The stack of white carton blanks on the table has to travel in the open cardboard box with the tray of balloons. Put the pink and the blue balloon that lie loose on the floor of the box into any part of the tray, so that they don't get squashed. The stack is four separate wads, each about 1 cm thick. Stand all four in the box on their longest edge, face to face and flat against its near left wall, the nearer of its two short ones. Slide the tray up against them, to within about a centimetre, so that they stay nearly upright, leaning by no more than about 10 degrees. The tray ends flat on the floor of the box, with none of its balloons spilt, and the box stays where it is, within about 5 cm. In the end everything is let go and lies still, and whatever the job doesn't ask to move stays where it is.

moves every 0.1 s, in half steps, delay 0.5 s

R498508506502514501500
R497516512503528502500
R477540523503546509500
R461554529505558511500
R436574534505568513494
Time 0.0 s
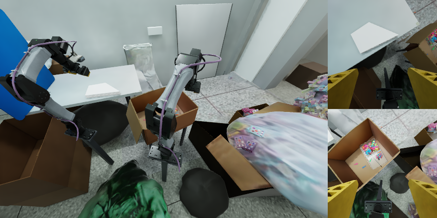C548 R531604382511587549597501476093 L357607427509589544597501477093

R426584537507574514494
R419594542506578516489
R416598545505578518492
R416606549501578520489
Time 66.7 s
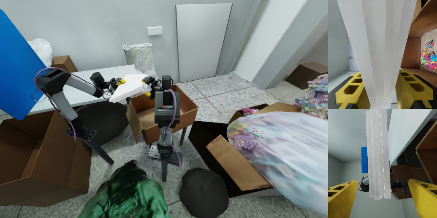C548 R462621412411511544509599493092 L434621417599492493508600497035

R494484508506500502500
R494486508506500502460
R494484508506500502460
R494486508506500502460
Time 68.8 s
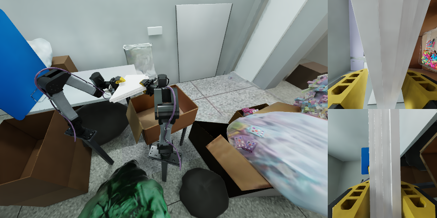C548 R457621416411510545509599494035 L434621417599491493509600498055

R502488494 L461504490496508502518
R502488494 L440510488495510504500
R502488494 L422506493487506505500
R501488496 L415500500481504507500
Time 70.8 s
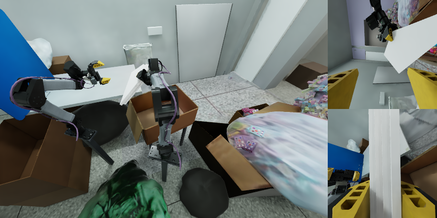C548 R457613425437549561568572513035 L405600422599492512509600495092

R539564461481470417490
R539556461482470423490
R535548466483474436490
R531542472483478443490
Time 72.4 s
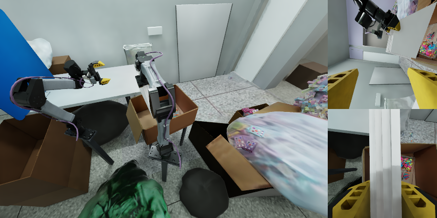C548 R466619412482587546590496542035 L405600422599494511507599489092

hold
hold
R500506500
R499512502497500501490
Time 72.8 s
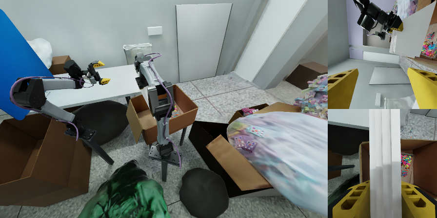C548 R466622412487589543590493543035 L405600422599494511507599489092

R497526505494500498490
R496540509489500498490
R494560513483500496490
R493572514482500495490
R493574514482500495490
R493570514482500495490
R490570518488500497490
R488570521492502497490
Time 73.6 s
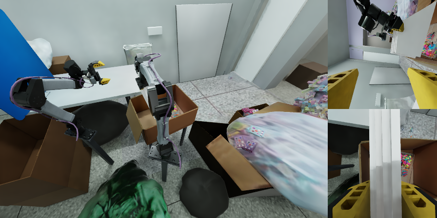C548 R466624413488591541590492543035 L405600422599494511507599489092

R483572522504502501490
R479580520511502502490
R478594507515502503490
R476590500521504505490
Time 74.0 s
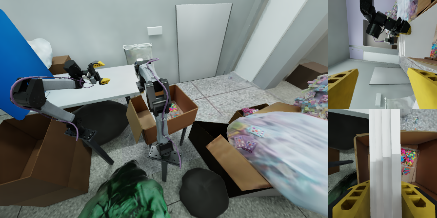C548 R465635415492595531590493544035 L405600422599494511507599490092

R478584497524506507490
R478568497528506509490
R479558503528506509490
R480556508526506508490
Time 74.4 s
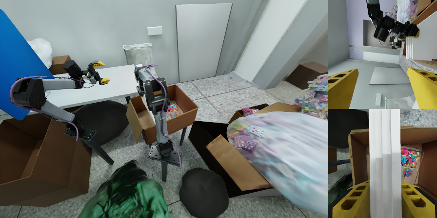C548 R463647416493595530589492545035 L405600422599494511507599490092

R484556509522506507490
R488566507517506504490
R494570501509506501490
R501578496503506499490
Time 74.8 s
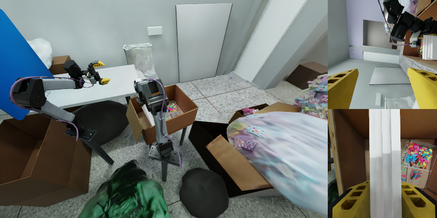C548 R461667411495595531588490546035 L405600422599494511507599490092

R505570489500506500490
R510558490498506499490
R510542490500506500490
R508534491500506500490
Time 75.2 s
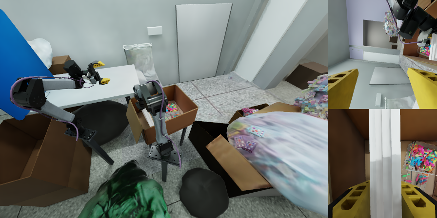C548 R458676411494592538588487546035 L405600422599494511507599490092

R510528490500506500490
R511526488498506499490
R512526486498506499490
R512526486497506498490
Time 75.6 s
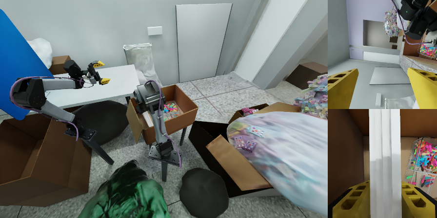C548 R458684410494593536588487546035 L405600422599494511507599490092

R512526486497506498490
R512524486497506498490
R509522487
R506514492
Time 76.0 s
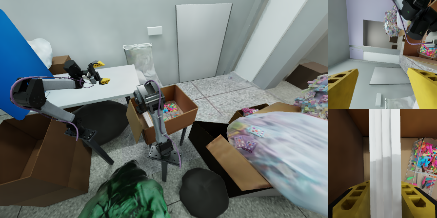C548 R458685410494593537588487546035 L405600422599494511507599490092

R507512493
R507510493
R507510493
R507510493498502499518
